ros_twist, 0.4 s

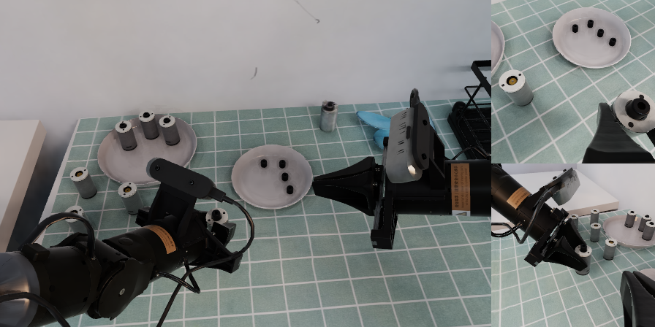R 322 -42 188, 30 90 -31, 95 -32 0, 0. L 334 95 96, 65 -41 -64, -53 -85 1, 30. Camera 18 36 566, 67 3 -74, -1 -100 -5

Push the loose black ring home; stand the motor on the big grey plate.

right_twist: {linear: {x: 0.019, y: 0.105, z: -0.026}, angular: {x: 0.00, y: 0.00, z: 0.21}}
right_gripper: {position: 0.000}
left_twist: {linear: {x: -0.015, y: -0.114, z: 0.011}, angular: {x: -0.03, y: -0.03, z: -0.24}}
left_gripper: {position: 0.014}
